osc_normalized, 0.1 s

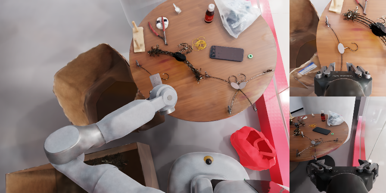R 295 -341 186, 77 23 -60, 29 -96 1, 102. L 464 302 80, 40 15 -91, 35 -94 0, 36. Camera 161 202 1040, 26 17 -95, 4 -99 -16

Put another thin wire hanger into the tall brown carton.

[0.000, 0.000, 0.000, 0.000, 0.000, 0.000, -1.00, 0.020, -0.008, -0.061, 0.000, 0.000, 0.000, 0.30]
